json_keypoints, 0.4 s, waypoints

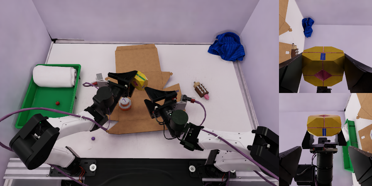R 247 -23 227, 92 39 -1, -1 0 -100, 92. L 336 41 226, 92 -38 -2, 2 -1 100, 72. Camera -178 9 943, 52 1 -85, 1 -100 0
{"right": {"points": [136.1, -69.3, 227.9, 247.3, -22.5, 282.7, 246.0, -22.5, 170.3]}, "left": {"points": [225.6, 87.2, 228.0, 337.1, 40.7, 271.4, 335.7, 41.8, 179.9]}}

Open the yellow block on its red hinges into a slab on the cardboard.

{"right": {"points": [164.5, -59.1, 230.3, 275.7, -12.3, 285.7, 274.5, -12.8, 172.3]}, "left": {"points": [225.6, 87.0, 227.6, 336.8, 40.6, 250.6, 336.1, 41.5, 199.6]}}
